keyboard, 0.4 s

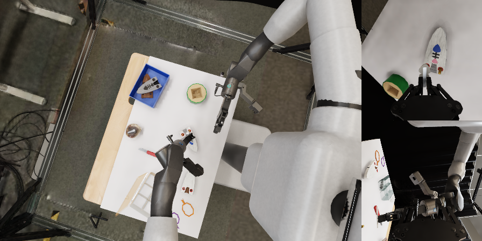R 135 684 6, -35 -12 -93, 1 -99 12, 35. L 29 812 -23, 28 93 25, -79 37 -48, 8. Camera 927, -1 100 6, 100 1 0

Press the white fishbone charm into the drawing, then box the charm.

L> f18 w3 k6 e2 j8 x8
